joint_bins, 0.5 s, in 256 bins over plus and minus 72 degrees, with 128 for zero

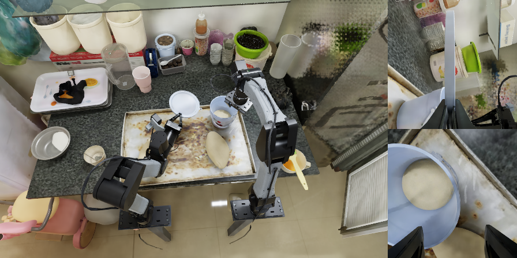R joints 8 107 103 -75 2 50, 390 -184 169, 19 -1 -98, -66 -74 -12, 52. L joints -24 85 20 64 0 -73, 362 67 176, 91 -41 -2, -10 -26 96, 7. Camera -177 33 964, 51 -3 -86, -7 -100 -1

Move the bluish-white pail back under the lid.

128 128 128 128 129 128 136 128 128 128 128 128 128 0
